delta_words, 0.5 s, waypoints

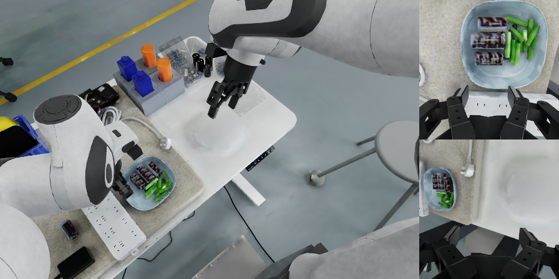R 38 580 430, -28 91 -31, 62 42 66, 85. L -229 658 249, 0 100 0, 70 0 -71, 57. Camera 781, 1 86 50, 100 -1 0

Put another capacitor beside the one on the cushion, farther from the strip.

R right 0 open 1 L right 31 down 17 away 30 tipaway 0 open 1
